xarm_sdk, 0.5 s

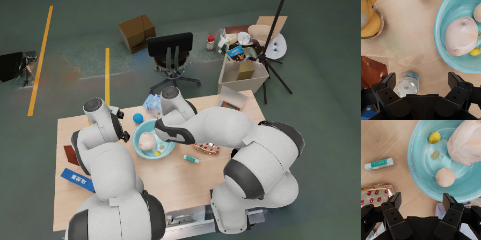R 354 3 176, 0 -1 -100, 60 80 -1, 70. L 310 289 200, 0 0 -100, -26 -97 0, 85. Camera -123 -5 1179, 46 -3 -89, -7 -100 -1
right.set_servo_cartesian([354.3, 3.4, 176.1, -179.6, 0.1, 143.0])
right.set_gripper_position(697)
left.set_servo_cartesian([309.7, 288.7, 199.7, -179.8, -0.2, -15.1])
left.set_gripper_position(848)

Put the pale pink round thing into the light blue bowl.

finish()
